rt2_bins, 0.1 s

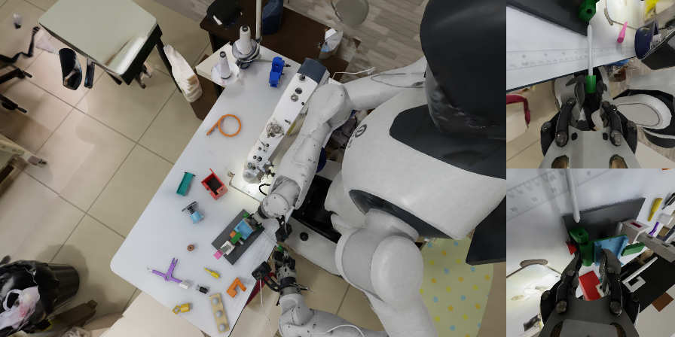R 253 289 57, 21 46 -86, 21 84 50, 33. L 96 328 36, 47 -64 -60, -18 -74 65, 18. Camera 237 308 1017, 12 -21 -97, -87 -50 0

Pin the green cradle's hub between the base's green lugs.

0 128 128 126 128 128 128 255 128 128 128 128 128 128 255
